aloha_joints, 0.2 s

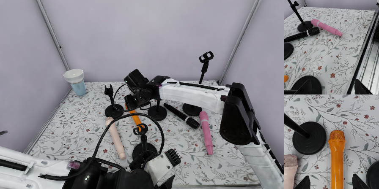R joints 54 136 123 -40 11 24, 383 70 122, 51 37 -78, 47 -88 -10, 61. L joints -93 94 56 3 -34 -10, 65 -49 164, 52 -72 -46, -85 -50 -19, 61. Camera -91 9 579, 77 2 -64, 2 -100 -1
[-1.629, 1.639, 0.984, 0.049, -0.599, -0.169, 0.66, 0.940, 2.366, 2.145, -0.693, 0.188, 0.415, 0.66]

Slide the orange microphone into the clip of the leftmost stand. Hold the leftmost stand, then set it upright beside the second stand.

[-1.693, 1.724, 0.856, 0.342, -0.930, -0.334, 0.65, 0.915, 2.399, 2.091, -0.644, 0.137, 0.440, 0.65]
